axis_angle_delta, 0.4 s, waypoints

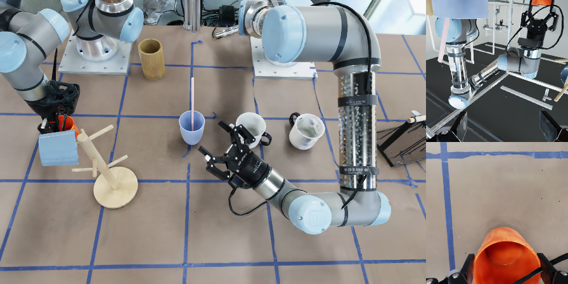R 402 -384 64, 0 0 -100, 100 1 0, 77. L 508 54 210, -53 -78 34, 82 -57 -3, 87. Camera 872 21 804, -50 6 -87, 2 100 6

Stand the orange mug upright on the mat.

right position: -0.1 0.0 -0.6; rotation: 0.49 0.21 -0.85 0.3; gripper: 4.1
left position: 0.0 0.1 -0.1; rotation: -0.76 0.52 -0.38 0.2; gripper: 8.8
